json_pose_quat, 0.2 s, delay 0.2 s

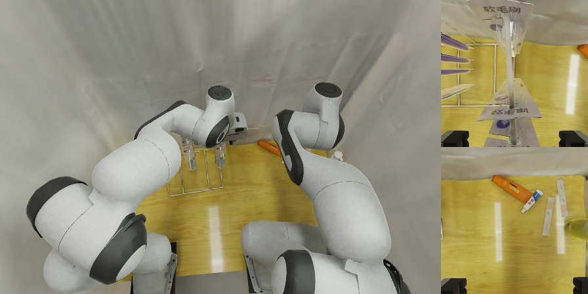R 329 -348 347, -2 0 -100, 3 -100 0, 78. L 368 -63 307, -3 0 -100, 12 -99 0, 69. Camera -91 -42 1126, 48 -2 -88, -5 -100 -1
{"right": {"position": [0.329, -0.348, 0.347], "rotation": [0.002, 1.000, 0.013, -0.010], "gripper": 0.078}, "left": {"position": [0.368, -0.063, 0.307], "rotation": [0.000, 0.998, 0.058, -0.015], "gripper": 0.069}}

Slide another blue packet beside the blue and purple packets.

{"right": {"rotation": [0.002, 1.000, 0.014, -0.010]}, "left": {"position": [0.367, -0.062, 0.307], "gripper": 0.060}}
